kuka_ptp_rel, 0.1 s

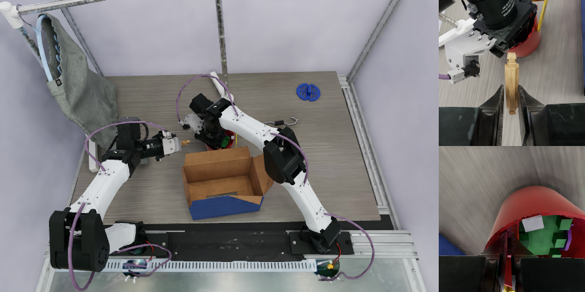R joints 45 138 125 -63 -5 -22, 349 45 48, 10 22 -97, 92 -39 1, 5. L joints -4 67 40 -14 51 64, 299 166 159, 41 -82 -41, -86 -21 -46, 14. Camera -175 17 950, 51 1 -86, -1 -100 -2

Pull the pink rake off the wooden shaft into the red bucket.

R: PTP_REL {A1 0.03, A2 -0.12, A3 -0.27, A4 0.18, A5 0.03, A6 0.03}
R: GRIP(0.0)
L: GRIP(0.0)
